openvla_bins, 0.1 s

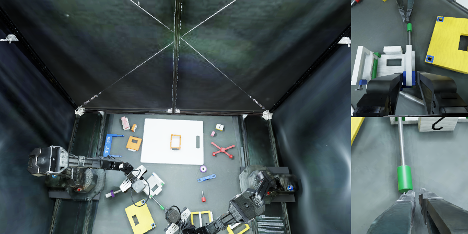R -45 482 1130, -60 -30 74, 72 -62 33, 3. L -170 367 1137, 42 69 59, -70 66 -28, 20. Camera 1254, 3 -42 -91

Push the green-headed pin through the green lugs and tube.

128 128 128 128 128 128 7 128 128 128 128 128 128 0
